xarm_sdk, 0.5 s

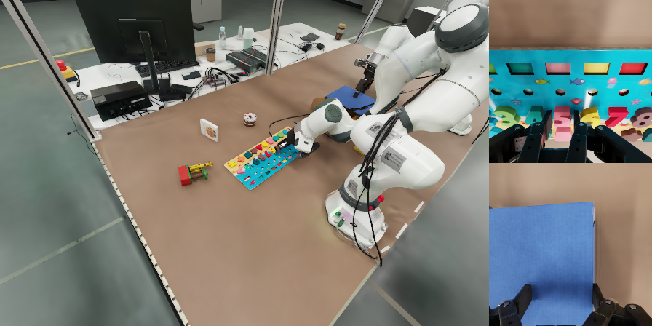R 366 -86 117, -1 22 -97, 4 -97 -22, 80. L 394 494 21, 51 3 -86, -5 100 0, 32. Camera -58 1153 752, 48 -46 -75, -63 -77 8
right.set_servo_cartesian([365.6, -86.3, 117.5, -167.1, 0.2, 2.3])
right.set_gripper_position(774)
left.set_servo_cartesian([393.9, 493.8, 20.9, -179.9, 30.5, -176.9])
left.set_gripper_position(305)

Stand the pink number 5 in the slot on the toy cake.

right.set_servo_cartesian([365.0, -85.8, 112.5, -167.1, 0.3, 2.4])
right.set_gripper_position(775)
left.set_servo_cartesian([391.3, 493.5, 20.9, -179.9, 29.7, -176.9])
left.set_gripper_position(0)
